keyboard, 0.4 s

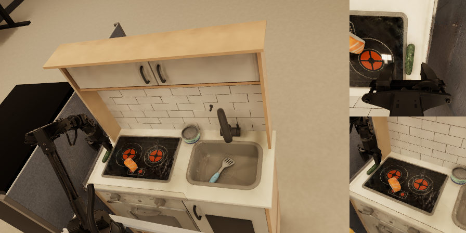R -525 792 687, 1 100 1, -97 1 23, 49. Camera 916, -21 70 68, 96 29 0

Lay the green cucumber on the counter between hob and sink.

> d1 f11 s2 x1
